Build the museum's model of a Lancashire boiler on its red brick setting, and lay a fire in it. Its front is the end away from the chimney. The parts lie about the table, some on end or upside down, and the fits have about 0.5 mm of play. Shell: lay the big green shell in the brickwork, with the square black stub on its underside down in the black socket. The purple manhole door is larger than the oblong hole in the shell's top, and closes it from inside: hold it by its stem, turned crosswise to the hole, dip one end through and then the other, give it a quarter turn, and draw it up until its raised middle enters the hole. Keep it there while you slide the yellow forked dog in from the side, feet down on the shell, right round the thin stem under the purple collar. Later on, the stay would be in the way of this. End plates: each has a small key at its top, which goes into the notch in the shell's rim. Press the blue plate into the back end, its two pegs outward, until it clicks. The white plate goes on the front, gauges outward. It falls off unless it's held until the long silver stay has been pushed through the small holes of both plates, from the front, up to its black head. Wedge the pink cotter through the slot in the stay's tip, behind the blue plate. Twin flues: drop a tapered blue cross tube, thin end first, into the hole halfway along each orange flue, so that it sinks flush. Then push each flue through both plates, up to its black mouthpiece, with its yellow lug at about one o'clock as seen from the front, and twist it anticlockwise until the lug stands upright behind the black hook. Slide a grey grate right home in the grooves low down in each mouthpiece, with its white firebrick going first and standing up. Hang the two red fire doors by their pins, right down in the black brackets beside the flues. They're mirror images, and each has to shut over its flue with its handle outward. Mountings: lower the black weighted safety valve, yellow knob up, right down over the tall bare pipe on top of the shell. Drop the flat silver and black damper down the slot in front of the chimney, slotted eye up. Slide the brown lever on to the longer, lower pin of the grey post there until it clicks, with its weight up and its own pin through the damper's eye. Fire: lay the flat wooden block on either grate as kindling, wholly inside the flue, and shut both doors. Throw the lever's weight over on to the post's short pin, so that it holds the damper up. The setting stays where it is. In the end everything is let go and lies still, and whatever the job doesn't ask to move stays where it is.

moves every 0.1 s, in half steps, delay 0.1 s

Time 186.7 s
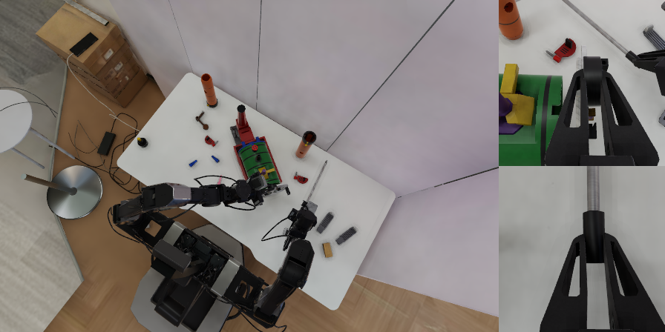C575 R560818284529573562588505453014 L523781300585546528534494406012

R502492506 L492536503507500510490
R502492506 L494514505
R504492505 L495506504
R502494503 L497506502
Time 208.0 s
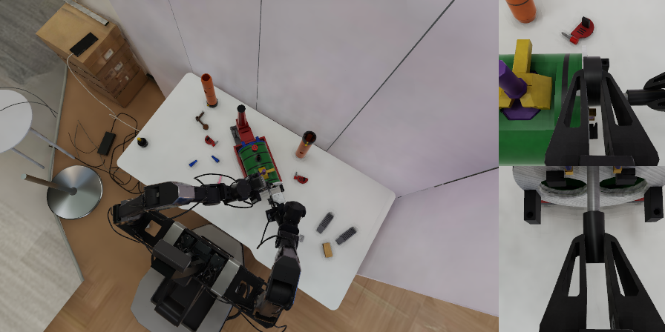C575 R525799291475570567594502533015 L520787304582549530534502406012

R496498511 L497500510
R496498511 L497502510
R497500510 L497500510
R498500507 L497500510
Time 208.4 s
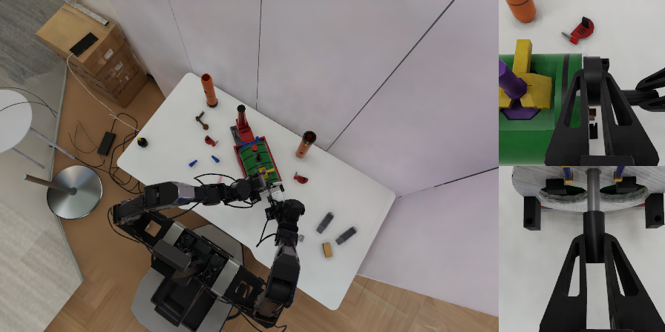C575 R524799292475570566594502533015 L520787304582549530534502406012

R500498503 L497500510
L497500510
L497502510
L497502510
L497500510
L497500510
L497502510
R498500507 L497502510
R497500512 L497500510
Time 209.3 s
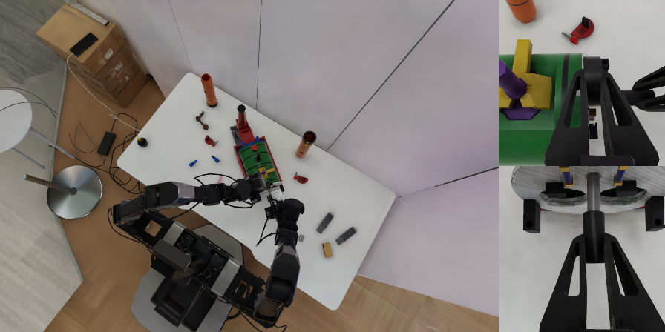C575 R524799293475570566594502534015 L520787304582549530534502406012

R497498512 L497500510
R496500511 L497500510
R494500512 L497500510
R496500511 L497500510
